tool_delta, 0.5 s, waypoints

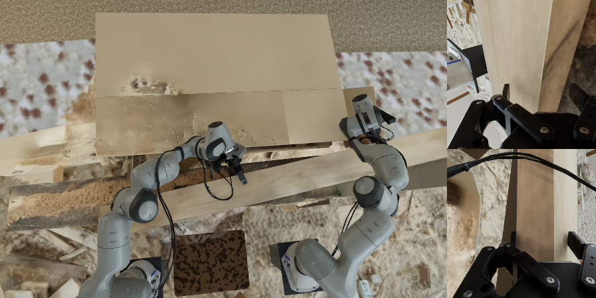R 825 1449 358, 55 63 -55, 16 -72 -67, 77. L 113 1445 198, 40 68 -61, -16 71 69, 87. Camera 1489, 1 97 24, 100 -1 0

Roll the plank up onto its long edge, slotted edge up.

R508510492499501501460 L505493504500500500495
